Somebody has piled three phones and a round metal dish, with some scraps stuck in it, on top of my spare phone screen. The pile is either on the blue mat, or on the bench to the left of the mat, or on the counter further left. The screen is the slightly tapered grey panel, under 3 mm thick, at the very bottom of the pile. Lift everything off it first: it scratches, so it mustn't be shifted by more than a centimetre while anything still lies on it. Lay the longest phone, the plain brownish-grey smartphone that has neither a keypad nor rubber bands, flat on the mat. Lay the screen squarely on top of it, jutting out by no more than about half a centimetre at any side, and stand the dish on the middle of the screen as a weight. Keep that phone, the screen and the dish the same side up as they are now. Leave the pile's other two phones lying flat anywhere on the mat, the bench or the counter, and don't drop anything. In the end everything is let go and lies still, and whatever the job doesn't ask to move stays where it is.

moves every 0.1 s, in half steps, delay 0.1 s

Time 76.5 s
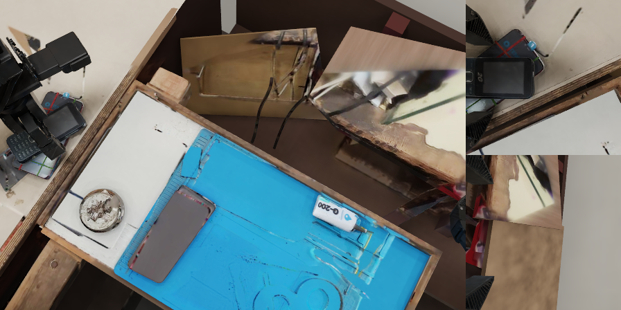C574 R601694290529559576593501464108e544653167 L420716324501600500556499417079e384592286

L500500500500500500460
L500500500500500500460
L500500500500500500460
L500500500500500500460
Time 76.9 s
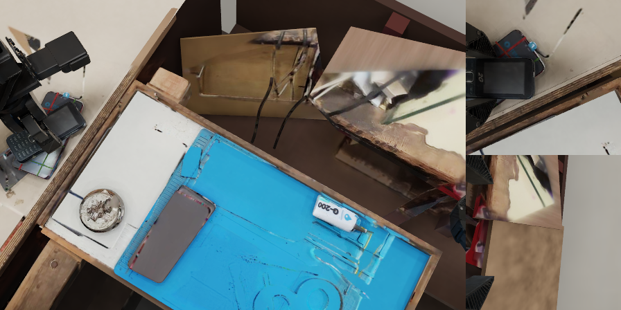C574 R601694290529559576593501464108e544653167 L420716324501600500556499417055e384591286

L500500500500500500460
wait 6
L500490500
L500478500
L520464499500496500490
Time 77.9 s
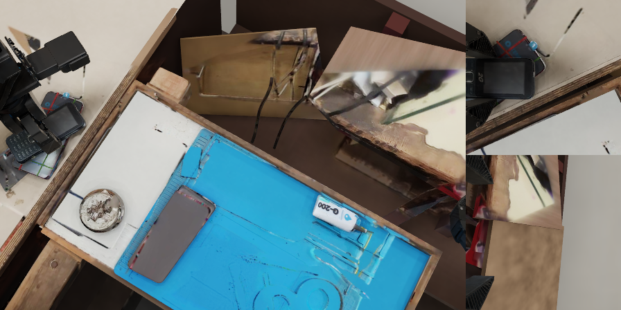C574 R601694290529559576593501464108e544653167 L420715323501600499556499417055e384591286

L543454497500490500490
L579468496501486498490
L601486492503482497490
L616494486501480496490
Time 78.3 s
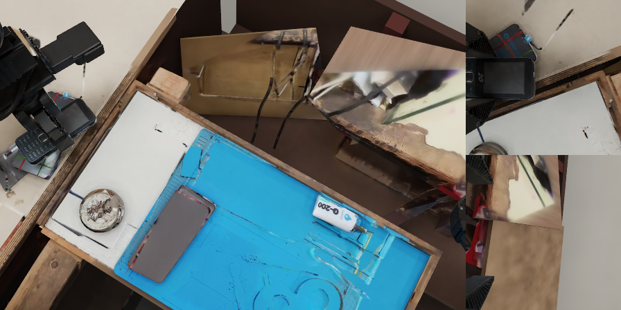C574 R601694290529559576593501464108e544653167 L430709321500600499563500423055e385593287

L610494492501480498490
L610500492501480498490
L605506489499480498490
L576524490499484498490
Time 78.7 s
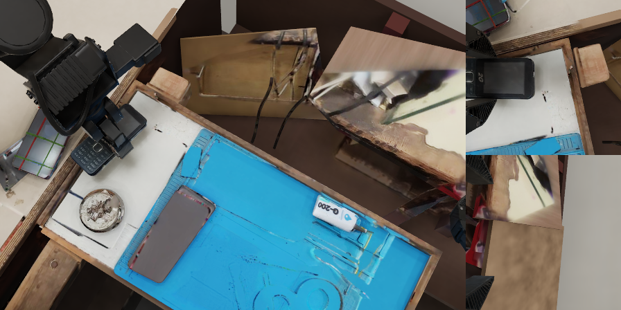C574 R601694290529559576593501464108e544653167 L451709318500600500574500433055e392609288

L550538495499490498490
L520534499
L509524502
L501512504
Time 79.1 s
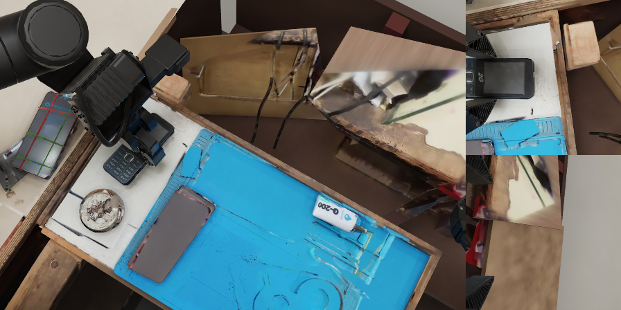C574 R601694290529559576593501464108e544653167 L460715316500600499578499438055e398618288

hold
hold
hold
L502504501
L501510502
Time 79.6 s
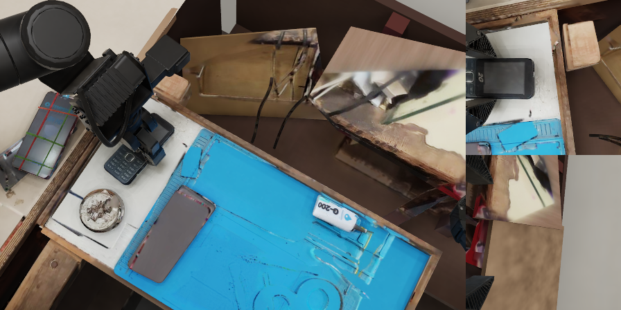C574 R601694290529559576593501464108e544653167 L460716317500600499578499438055e399619288

L500512500
L500508500
L501508498
L500510500
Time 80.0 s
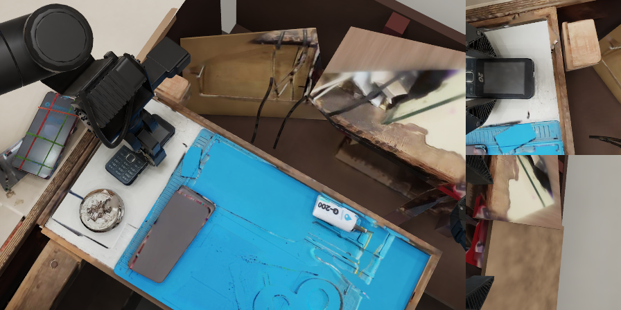C574 R601694290529559576593501464108e544653167 L460718317501600500578499438055e399620288

L499510498
L499504498
hold
hold
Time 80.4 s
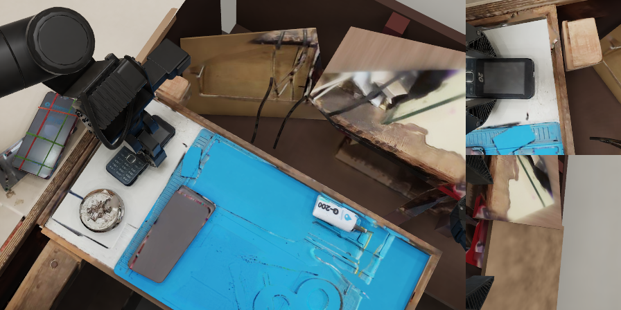C574 R601694290529559576593501464108e544653167 L460719317501600500578499438055e400620288

hold
L500500500500500500540
L500500500500500500540
L500500500500500500540
L500500500500500500532
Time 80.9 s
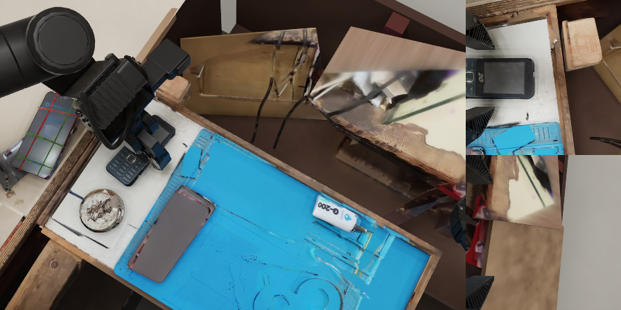C574 R601694290529559576593501464108e544653167 L460720317501600500578499438083e400620288

L500500500500500500518
L500500500500500500510
hold
hold
